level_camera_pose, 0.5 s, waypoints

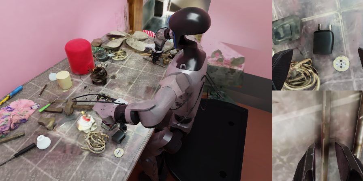R 130 754 1072, -14 99 10, 61 0 79, 23. L -81 666 477, 21 94 27, 79 0 -61, 81. Camera 769, 0 69 72, 100 0 0
R532688518486599510561500579023 L480667369521594527579500439081

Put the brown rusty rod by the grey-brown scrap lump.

R533672518486598510561500579063 L480667369521594527580500439082
